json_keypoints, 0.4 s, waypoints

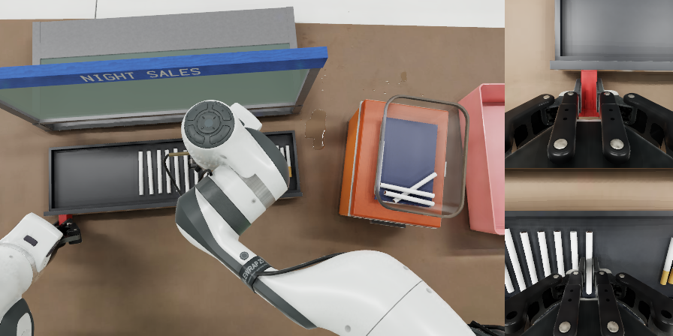R 579 67 35, 0 0 -100, 8 -100 0, 13. L 449 401 44, 34 3 -94, 9 -100 0, 18. Camera 446 18 877, 15 -2 -99, 0 -100 2
{"right": {"points": [580.0, 66.7, 155.5, 578.2, 83.6, 35.6, 580.7, 50.5, 35.4]}, "left": {"points": [408.2, 397.8, 157.2, 450.6, 382.2, 44.4, 447.4, 419.6, 44.3]}}

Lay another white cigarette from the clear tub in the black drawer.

{"right": {"points": [568.1, -30.1, 289.5, 556.5, -4.5, 171.6, 571.4, -34.4, 168.4]}, "left": {"points": [408.0, 397.9, 156.9, 449.6, 391.0, 44.1, 447.9, 411.0, 44.1]}}
